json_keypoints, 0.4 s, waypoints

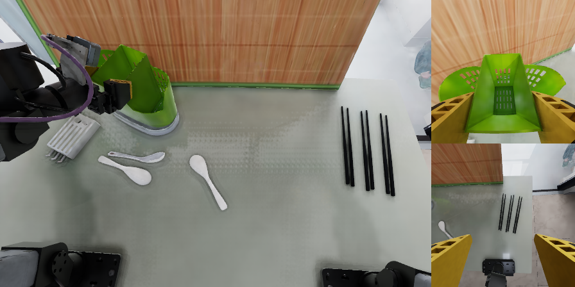R 277 -351 312, 45 2 -89, 0 -100 -3, 93. L 391 258 175, 82 -37 -44, -42 -91 -2, 77. Camera 61 -4 543, 43 5 -90, 6 -100 -3
{"right": {"points": [222.8, -353.7, 419.5, 276.7, -294.5, 313.7, 276.4, -407.4, 310.7]}, "left": {"points": [292.3, 302.5, 227.0, 370.1, 213.8, 173.9, 411.0, 301.6, 175.4]}}

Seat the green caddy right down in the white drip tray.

{"right": {"points": [222.7, -353.5, 419.6, 276.6, -294.3, 313.9, 276.3, -407.2, 310.8]}, "left": {"points": [281.7, 301.8, 236.8, 363.4, 219.8, 184.0, 398.8, 296.3, 187.4]}}
